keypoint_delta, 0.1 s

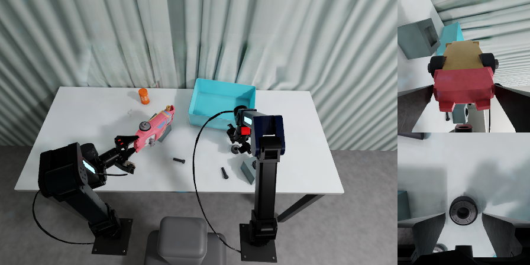R 204 967 546, 0 100 0, -46 0 89, 54. L -235 812 469, 72 17 68, 24 -97 -2, 91. Camera 1003, 2 84 54, 100 -2 0

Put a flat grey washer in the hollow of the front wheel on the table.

R500505500502501497498501504 L500500500491537500510463499
